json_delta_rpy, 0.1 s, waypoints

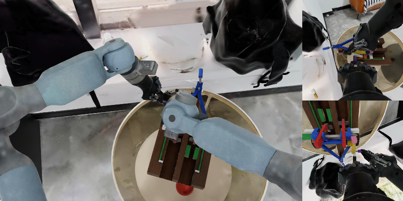R 588 114 242, 57 20 -80, -14 98 15, 3. L 555 145 210, 7 -50 -87, -99 -11 -2, 13. Camera 129 17 1232, 37 15 -92, 39 -92 0

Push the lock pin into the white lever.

{"right": {"position": {"x": -0.3, "y": -0.9, "z": -1.3}, "rotation": {"roll": -0.1, "pitch": 0.1, "yaw": -0.1}, "grip": 0.01}, "left": {"position": {"x": 0.4, "y": -5.8, "z": -0.1}, "rotation": {"roll": 0.5, "pitch": -0.1, "yaw": -0.5}, "grip": 0.00}}
